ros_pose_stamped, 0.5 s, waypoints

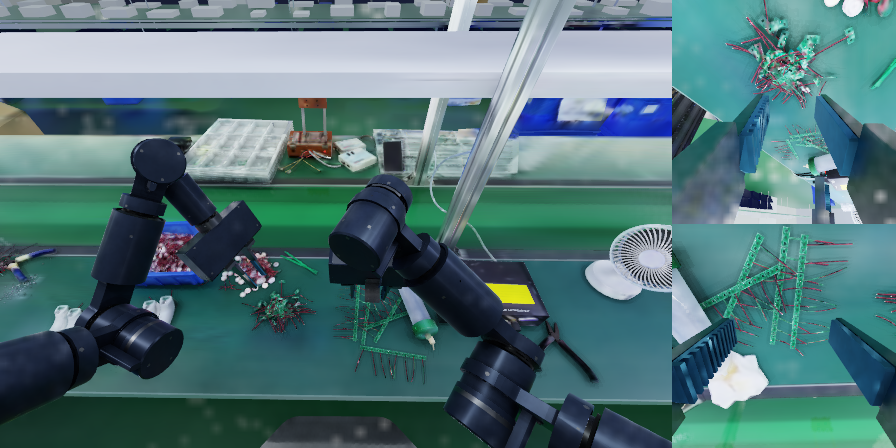R 452 -63 116, 10 -1 -99, 6 100 0, 61. L 490 188 119, -21 -42 -88, 90 -43 -1, 31. Base. Head 0 46. Camera 151 2 652, 69 1 -72, 1 -100 -1
right_pose: {position: {x: 0.4518, y: -0.0634, z: 0.1162}, orientation: {x: 0.029, y: 0.998, z: -0.001, w: 0.052}}
right_gripper: {position: 0.0606}
left_pose: {position: {x: 0.4901, y: 0.1880, z: 0.1191}, orientation: {x: 0.819, y: 0.520, z: -0.207, w: 0.128}}
left_gripper: {position: 0.0309}
base: {forward: 0.0000, left: 0.0000, turn_left: 0.000}
head: {pan: 0.000, tilt: 0.803}

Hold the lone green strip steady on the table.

right_pose: {position: {x: 0.4515, y: -0.0632, z: 0.1160}, orientation: {x: 0.029, y: 0.998, z: -0.001, w: 0.051}}
right_gripper: {position: 0.0597}
left_pose: {position: {x: 0.4900, y: 0.1879, z: 0.1190}, orientation: {x: 0.819, y: 0.520, z: -0.207, w: 0.128}}
left_gripper: {position: 0.0305}
base: {forward: 0.0252, left: 0.0005, turn_left: -0.001}
